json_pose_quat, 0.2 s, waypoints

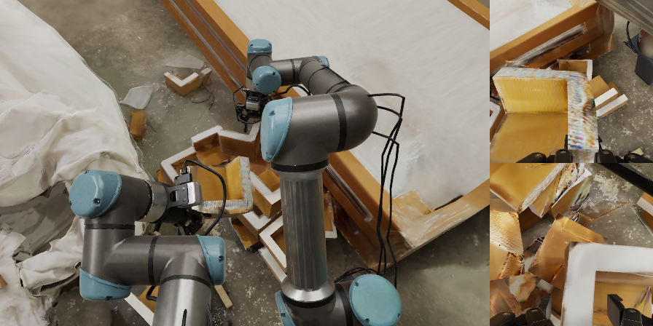R 636 -424 200, -23 22 -95, 78 62 -4, 60. L 375 -53 499, -6 -53 -85, -82 51 -26, 21. Camera 57 83 1257, 40 -32 -86, -62 -78 0
{"right": {"position": [0.636, -0.424, 0.200], "rotation": [0.153, -0.433, -0.887, -0.050], "gripper": 0.060}, "left": {"position": [0.375, -0.053, 0.499], "rotation": [0.155, 0.439, -0.855, 0.229], "gripper": 0.021}}

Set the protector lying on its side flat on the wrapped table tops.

{"right": {"position": [0.634, -0.420, 0.190], "rotation": [0.152, -0.432, -0.887, -0.053], "gripper": 0.020}, "left": {"rotation": [0.156, 0.439, -0.855, 0.229], "gripper": 0.000}}
